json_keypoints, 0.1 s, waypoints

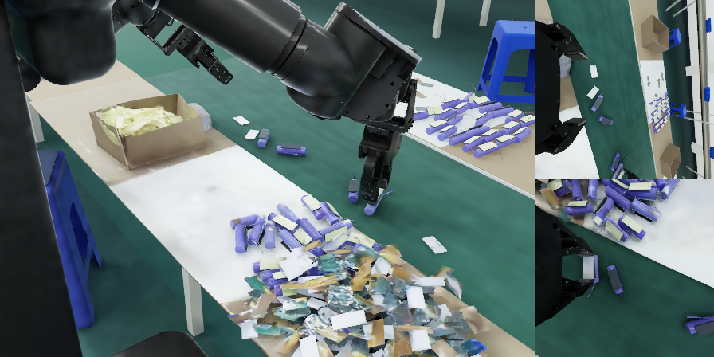R 496 -171 37, -1 0 -100, 90 43 0, 46. L 424 262 151, 66 -17 -73, -24 -97 0, 105. Camera -246 -875 655, 49 71 -51, 82 -57 0
{"right": {"points": [496.2, -171.3, 157.0, 465.5, -185.1, 37.1, 525.5, -156.5, 36.8]}, "left": {"points": [345.2, 282.2, 238.5, 409.3, 201.6, 150.9, 439.7, 322.4, 150.5]}}

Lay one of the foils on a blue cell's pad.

{"right": {"points": [497.9, -169.7, 148.6, 472.1, -184.8, 28.6, 523.3, -154.6, 28.5]}, "left": {"points": [345.3, 281.9, 238.5, 408.8, 201.1, 150.4, 439.9, 322.3, 150.5]}}
